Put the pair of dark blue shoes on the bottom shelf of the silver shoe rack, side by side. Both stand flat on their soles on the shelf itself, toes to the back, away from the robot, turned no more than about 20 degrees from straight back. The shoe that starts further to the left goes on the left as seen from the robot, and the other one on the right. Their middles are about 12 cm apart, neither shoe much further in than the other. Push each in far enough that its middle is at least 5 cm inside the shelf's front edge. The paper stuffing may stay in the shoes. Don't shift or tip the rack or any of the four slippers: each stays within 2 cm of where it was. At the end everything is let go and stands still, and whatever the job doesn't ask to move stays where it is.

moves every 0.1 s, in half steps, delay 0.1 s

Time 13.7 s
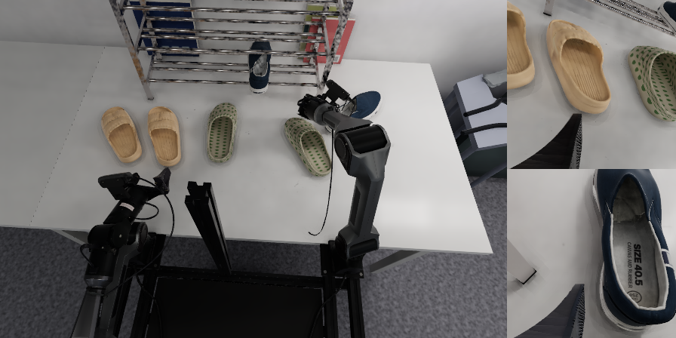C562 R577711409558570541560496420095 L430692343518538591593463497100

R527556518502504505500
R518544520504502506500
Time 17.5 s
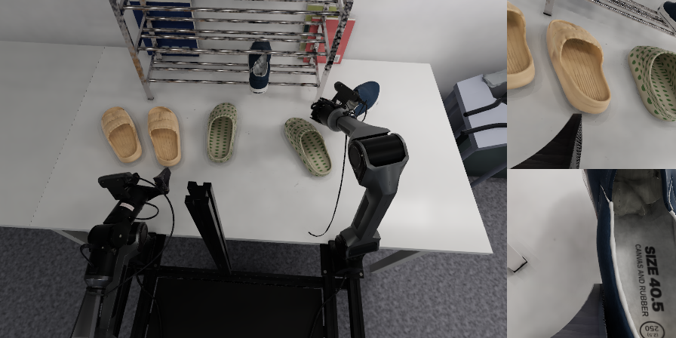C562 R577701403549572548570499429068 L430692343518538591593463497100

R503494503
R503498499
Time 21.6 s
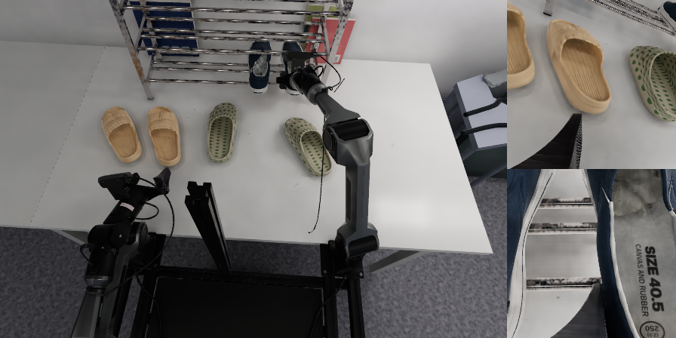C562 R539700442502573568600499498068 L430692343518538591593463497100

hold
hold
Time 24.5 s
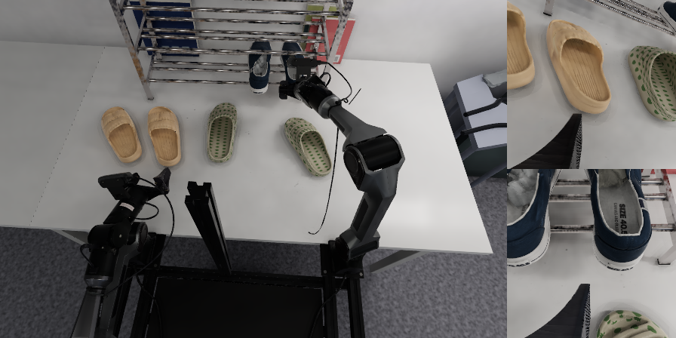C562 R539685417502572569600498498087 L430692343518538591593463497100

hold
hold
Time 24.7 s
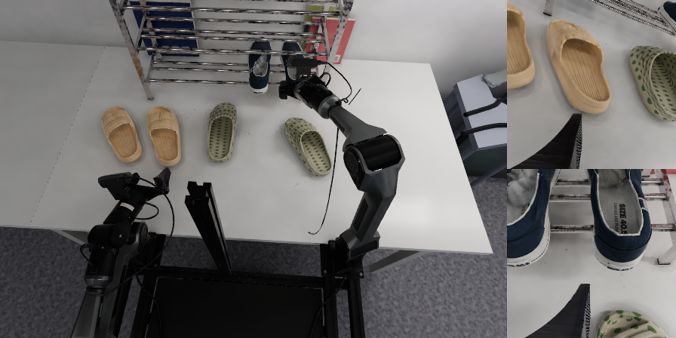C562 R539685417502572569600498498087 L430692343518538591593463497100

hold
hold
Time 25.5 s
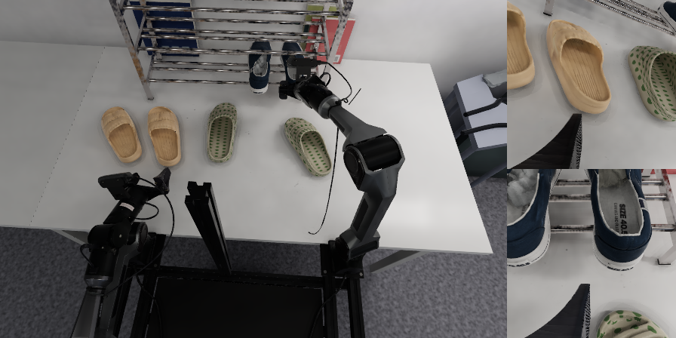C562 R539685417502572569600498498087 L430692343518538591593463497100

done
